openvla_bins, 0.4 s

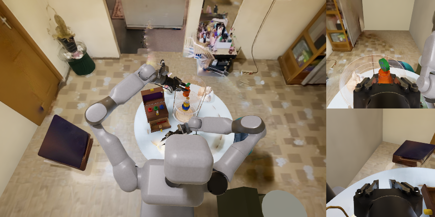R -10 254 1235, -75 52 40, -34 -83 45, 26. L 157 -128 1093, 84 24 49, 2 88 -47, 27. Camera 1331, 0 -48 -88

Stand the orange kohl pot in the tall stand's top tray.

128 128 128 128 128 128 77 128 129 131 128 128 128 0
